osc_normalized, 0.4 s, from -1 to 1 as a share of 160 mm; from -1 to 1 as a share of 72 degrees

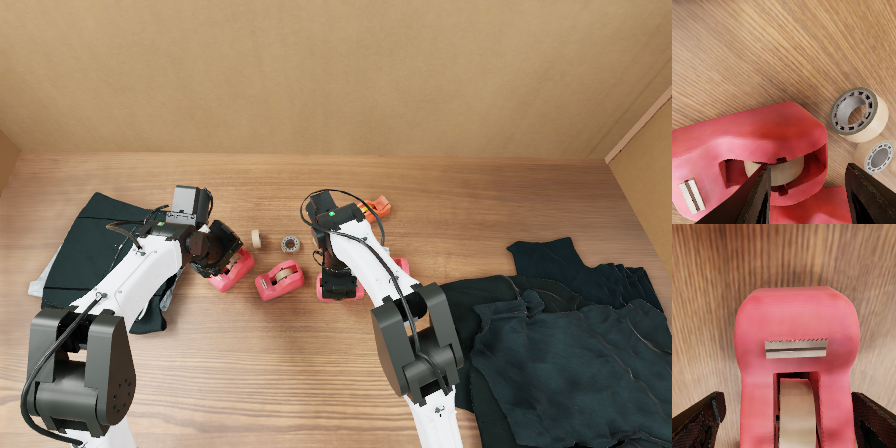R 408 -67 35, -2 0 -100, -100 -1 2, 71. L 462 161 65, 34 -26 -90, 65 -63 42, 43. Camera 68 -48 889, 49 -1 -87, 0 -100 2

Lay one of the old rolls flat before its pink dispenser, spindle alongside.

[0.000, 0.000, 0.000, 0.000, 0.000, 0.000, -0.57, 0.005, -0.002, 0.032, -0.002, -0.008, 0.000, 0.06]
